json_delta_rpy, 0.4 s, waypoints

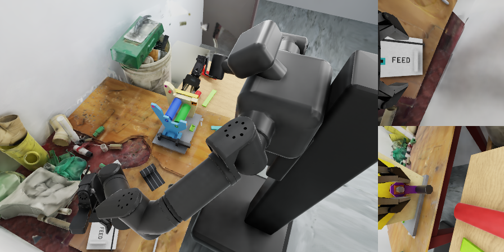R 392 -211 92, 13 69 -71, -97 -7 -25, 30. L 397 531 84, -17 48 -86, 89 44 7, 85. Camera -1 540 1028, 25 -52 -82, -90 -44 0

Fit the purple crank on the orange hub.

{"right": {"position": {"x": -0.5, "y": 1.8, "z": 0.1}, "rotation": {"roll": 0.1, "pitch": 0.0, "yaw": 0.1}, "grip": 0.40}, "left": {"position": {"x": 0.1, "y": 0.0, "z": 0.2}, "rotation": {"roll": -0.1, "pitch": 0.0, "yaw": 0.0}}}
